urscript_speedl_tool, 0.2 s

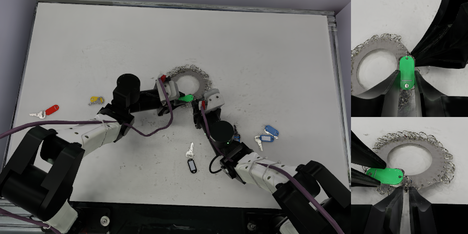R 71 713 212, -37 28 89, 93 3 38, 7. L 26 690 219, 94 24 23, 24 1 -97, 21. Camera 767, 1 97 22, 100 -1 0

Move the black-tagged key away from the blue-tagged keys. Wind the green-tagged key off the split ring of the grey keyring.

speedl(in_tool([-0.010, 0.001, 0.001, 0.07, 0.00, -0.02]), a=5) # right
rq_move(255) # right
speedl(in_tool([-0.021, -0.005, 0.002, -0.14, -0.01, 0.03]), a=5) # left
rq_move(255) # left
